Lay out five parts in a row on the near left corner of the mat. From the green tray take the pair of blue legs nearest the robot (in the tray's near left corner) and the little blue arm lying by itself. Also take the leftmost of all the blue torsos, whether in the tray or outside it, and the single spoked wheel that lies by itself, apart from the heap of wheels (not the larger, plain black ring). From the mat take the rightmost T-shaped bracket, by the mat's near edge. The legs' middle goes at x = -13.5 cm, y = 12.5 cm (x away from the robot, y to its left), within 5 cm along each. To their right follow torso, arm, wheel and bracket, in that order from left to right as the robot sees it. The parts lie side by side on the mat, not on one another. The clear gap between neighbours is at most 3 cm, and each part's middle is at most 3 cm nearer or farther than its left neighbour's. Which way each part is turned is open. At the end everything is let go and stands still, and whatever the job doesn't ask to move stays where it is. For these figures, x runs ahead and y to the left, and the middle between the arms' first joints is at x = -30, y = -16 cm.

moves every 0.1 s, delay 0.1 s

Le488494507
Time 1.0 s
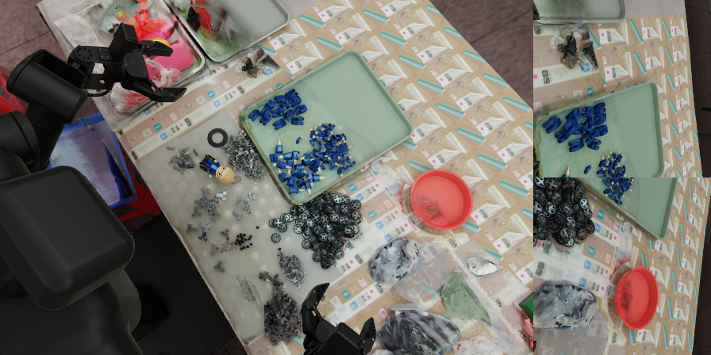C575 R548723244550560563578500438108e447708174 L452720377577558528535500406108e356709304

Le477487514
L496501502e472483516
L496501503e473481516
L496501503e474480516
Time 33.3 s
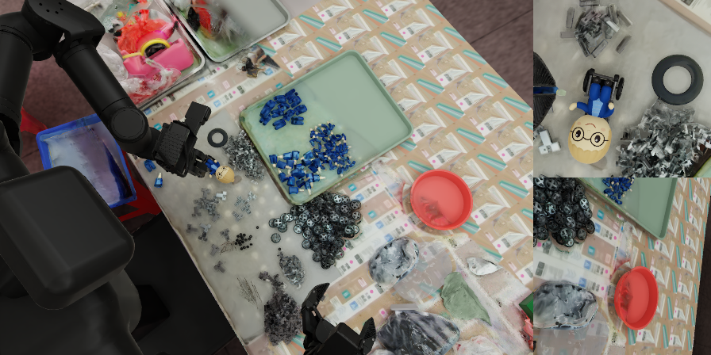C575 R548723244550560563578500438108e447708174 L448760321505600503594496467008e387668370

L445517476497496502493
L456522480497497503493
L465526485498498503493
L480527492
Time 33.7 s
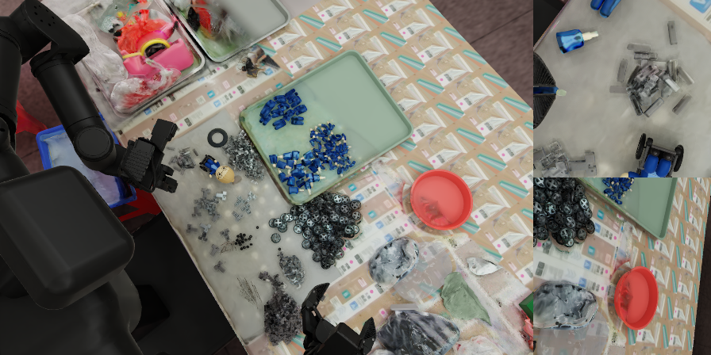C575 R548723244550560563578500438108e447708174 L432768313504600500596497471008e379671369

L490526496
L497519499
L497513500
L498507500500499500514
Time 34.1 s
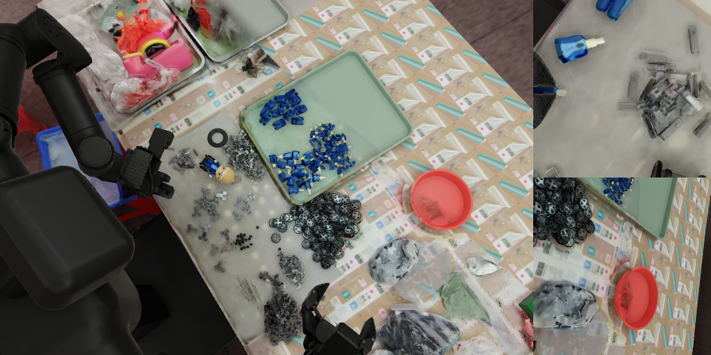C575 R548723244550560563578500438108e447708174 L430775312503600500596497471008e379674367

L498503500500500501509
L498502500500500501506
hold
hold
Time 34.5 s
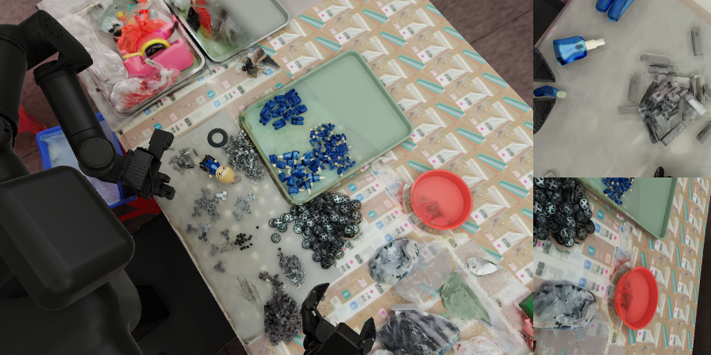C575 R548723244550560563578500438108e448707173 L429776312502600500596498471015e380675367

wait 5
Re504493487
Re507486475
R502501495e509481469
R502501495e509479469
R503501493e511476467
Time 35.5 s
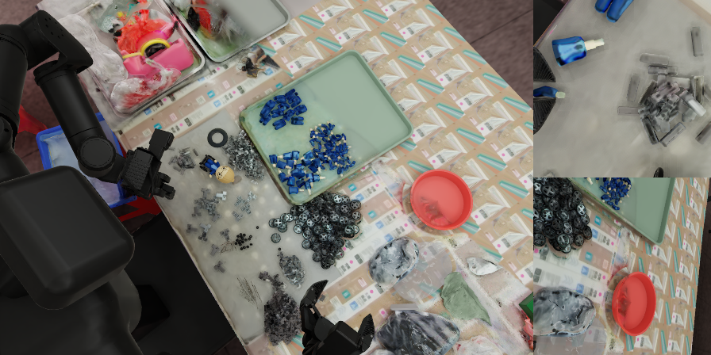C575 R547723246548559565579502439108e450702165 L429776312502600500596498471015e380675367

R505500492498502499500e512472465
R506500492498502499500e514469465
R503499495e515466466
R501500497e516464467
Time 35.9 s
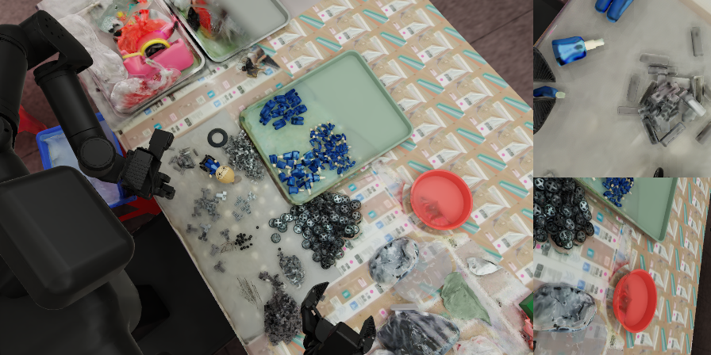C575 R548723245549560563579500439108e454694155 L429776312502600500596498471015e380675367

Re517462469
Re518461471
Re519460473
Re520459476
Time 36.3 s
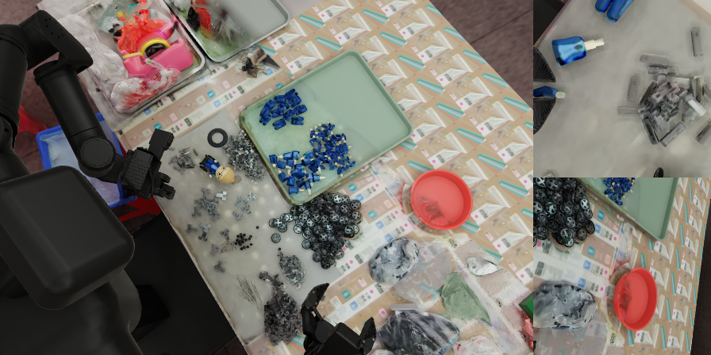C575 R548723244549560563579499439108e458683146 L429776312502600500596498471015e380675367

Re521458478
Re522457481
Re523457484
Re524457486
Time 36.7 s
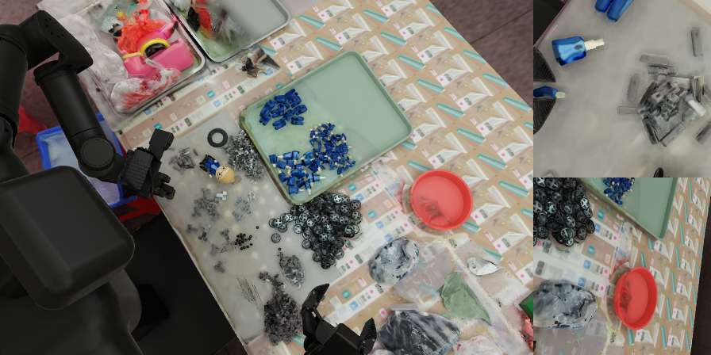C575 R549723244550560563579499438108e463672141 L429776312502600500596498471015e380675367

Re525456489
R499501502e527456492
R499501502e528457495
R499501503
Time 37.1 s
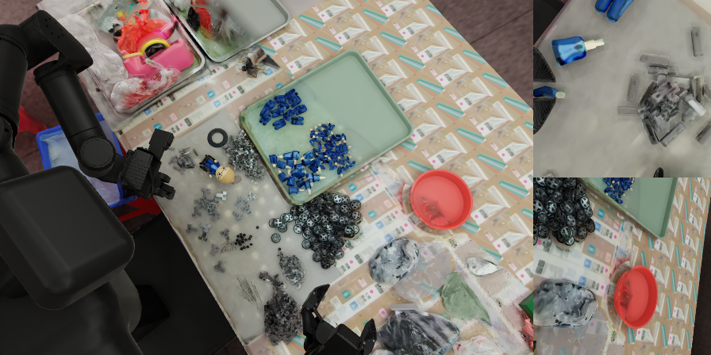C575 R549723244550560563579499438108e470659137 L429776312502600500596498471015e380675367

R499501503
R501498504
R501498503
R500499502
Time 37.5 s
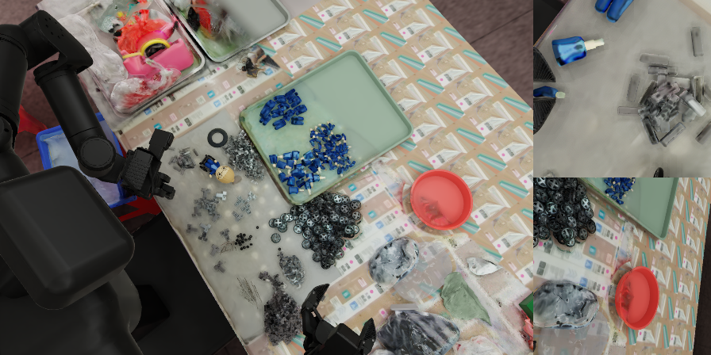C575 R548723244549560563579500438108e473655137 L429776312502600500596498471015e380675367

hold
hold
hold
hold
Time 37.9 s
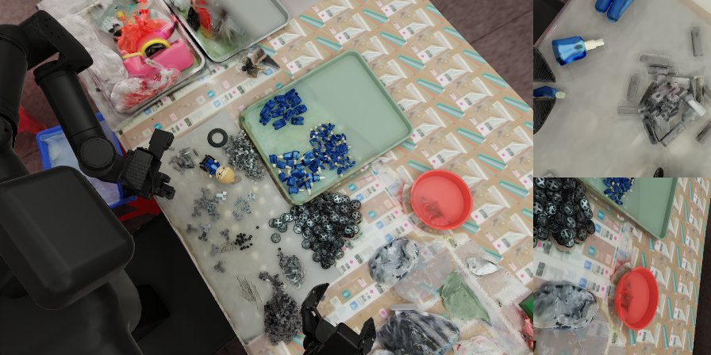C575 R548723244549560563578500438108e474653137 L429776312502600500596498471015e380675367

hold
hold
R495503505496499501483 L500492500
R490507510493498502483 L500484500
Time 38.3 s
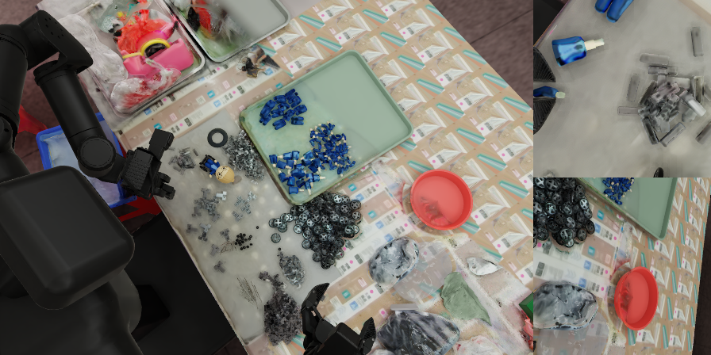C575 R548724244549562561578499437106e478652138 L429775312502600500596498471015e378673368

R477514523486493504470 L501467504500500499519
R468521531480491506477 L500454509500500499519
R460524542476487507470 L498448526500500499540
R455531544474484509479 L497447542500500499540
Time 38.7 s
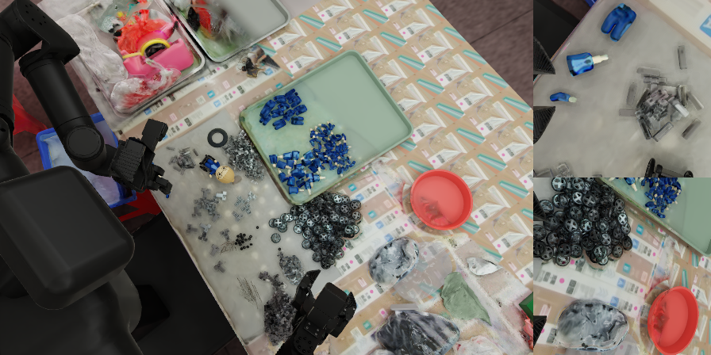C575 R536733255537581545584492446072e501647154 L426760316500600499596499471040e369664368

R454536544473482511470 L498455558501499498540
R455539543474483511478 L499463566502499498540
R459540541477484511486 L497473574503499498539
R461542538479485512495 L495478576503499498527
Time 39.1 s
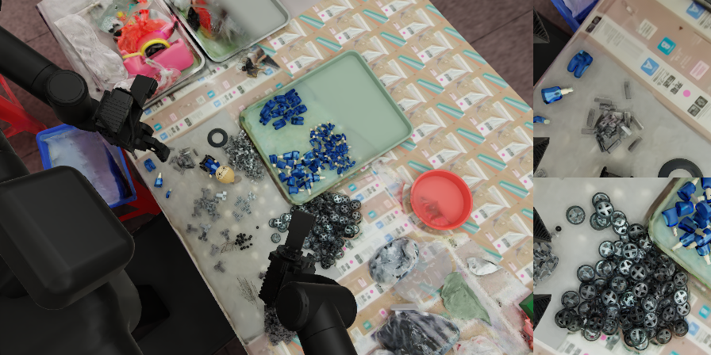C575 R517749272513598518595493470042e528638196 L423745340500600498595499470094e349648362

R471539529484488510500 L494485569502499499514
R479536522489491507500 L495489561
R488528510494496504500 L497494543
R493519505497498502500 L498496529
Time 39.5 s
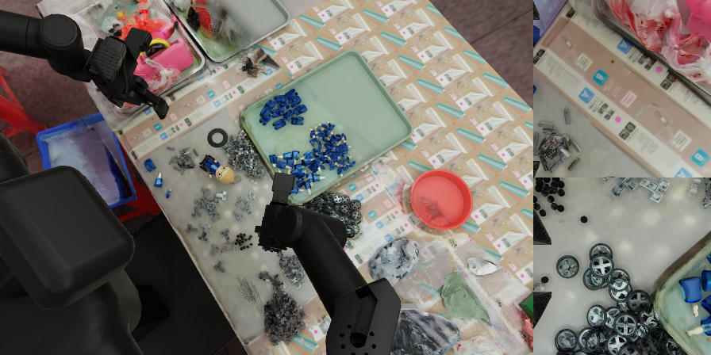C575 R507763281501600502599500484042e530641225 L420741363501600499596499471108e342645358

R498510500 L499498512
R499503499 L501498505
L501499500
hold
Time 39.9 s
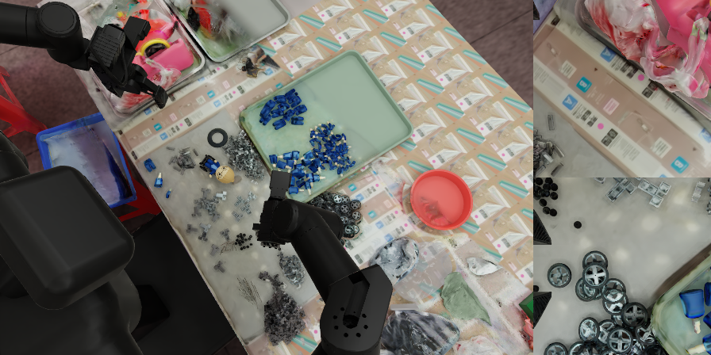C575 R506765281500600500599500484042e529644229 L420741366501600499596499471108e342644358

hold
R501508498
R501515498
R500522497
R500524497
R499522497
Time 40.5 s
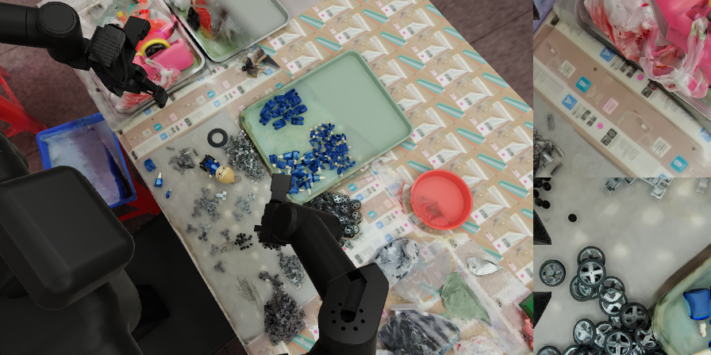C575 R507772281500600500599500484042e528647230 L420741366501600500596499471108e342644358

R498518498
R499512499
R499508499
R500504500
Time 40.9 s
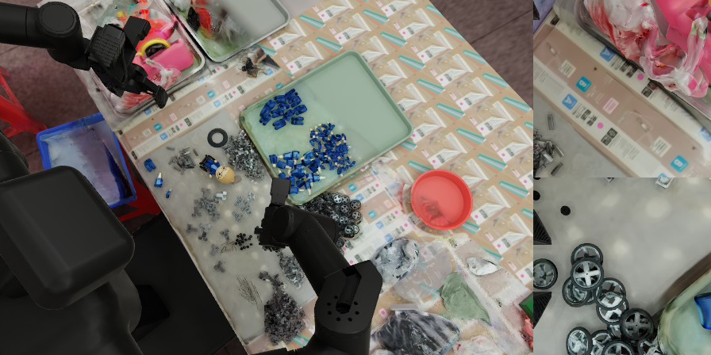C575 R507777280500600500599500484042e528651231 L420740366501600500596499471108e342644358

hold
R500500500500500500476
R499500500500500500476
R499500500500500500482
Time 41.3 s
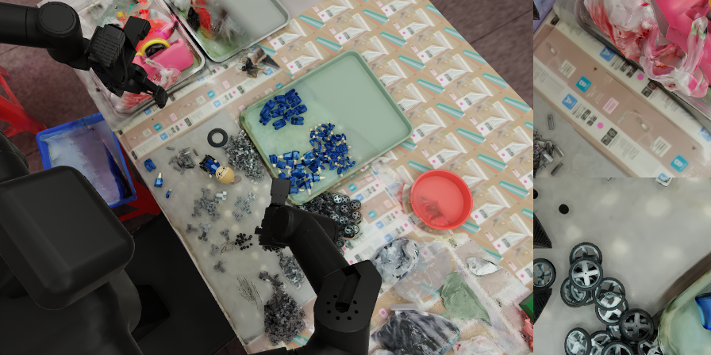C575 R507778280500600500599500484026e528651231 L420740366501600500596499471108e342644358

R500500500500500500492
R500500500500500500492
R500500500500500500492
R500495500
R500489500
R501477501
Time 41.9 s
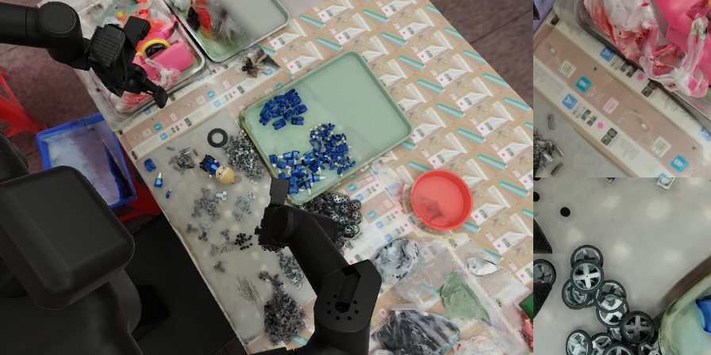C575 R506776280500600500599500484026e528650230 L420740366501600500596499471108e342644358

R503468502
R503472503
R503481502
R502490501
